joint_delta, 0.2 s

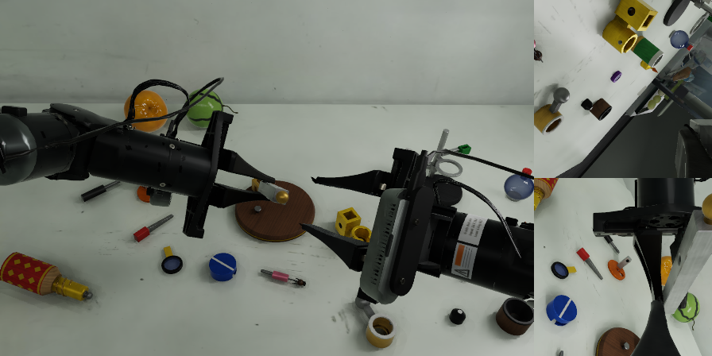R joints 20 93 -39 -51 -47 -17, 338 -36 197, 54 81 -20, 63 -24 74, 43. L joints -12 114 -78 -76 56 -13, 416 26 151, 19 -87 -46, 64 -25 73, 14. Camera 18 28 527, 74 -2 -67, -1 -100 1

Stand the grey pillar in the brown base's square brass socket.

R507502496507507498499 L500500500500500500486
